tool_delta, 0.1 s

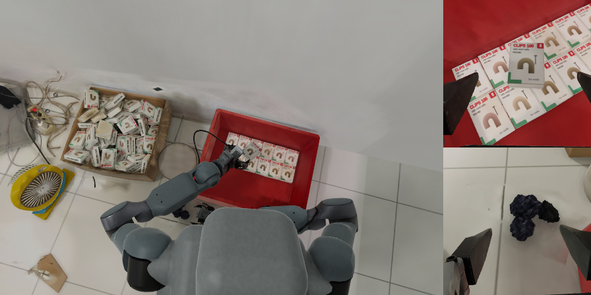R -128 1343 107, -71 68 15, 21 0 98, 69. L 98 1286 386, 51 69 51, 70 1 -71, 92. Camera 1466, 0 95 31, 100 0 0

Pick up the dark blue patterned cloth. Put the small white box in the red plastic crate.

R509499490500501500501 L507502487499500500499
